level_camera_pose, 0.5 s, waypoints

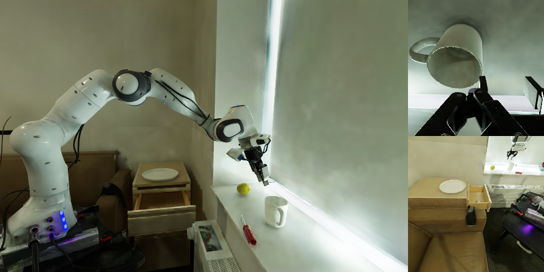R 264 314 840, 35 94 0, -17 6 98, 49. Camera 520, 0 14 99, 100 -2 0
R566579460535594500483506598049

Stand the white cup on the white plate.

R568577454534594499488505599050
